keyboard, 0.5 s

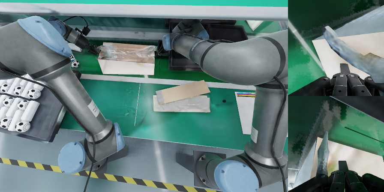R 41 702 569, -66 72 -23, 38 6 -92, 0. L -332 697 586, 67 72 -17, 65 -69 -33, 0. Camera 758, -6 93 37, 100 6 0

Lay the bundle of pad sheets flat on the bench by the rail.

R> a1 r30 s10 i16 l1 L> r29 s10 i13 l1
